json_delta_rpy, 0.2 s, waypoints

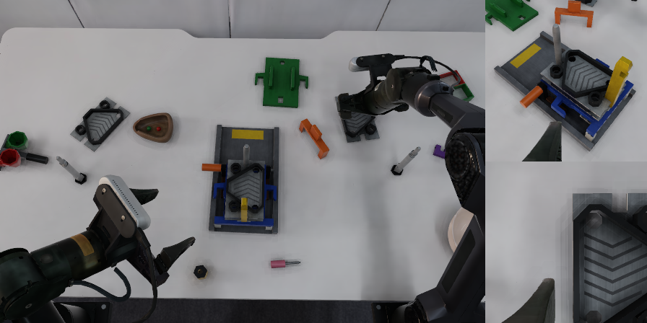R 462 -286 65, 33 5 -94, 14 -99 0, 99. L 153 116 256, 49 -64 -59, -78 -62 3, 93. Camera -1 1 858, 38 0 -92, -1 -100 0

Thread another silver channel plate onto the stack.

{"right": {"position": {"x": 8.9, "y": -0.7, "z": -14.6}, "rotation": {"roll": 0.0, "pitch": -0.5, "yaw": -0.1}}, "left": {"position": {"x": 0.1, "y": 0.2, "z": -0.1}}}
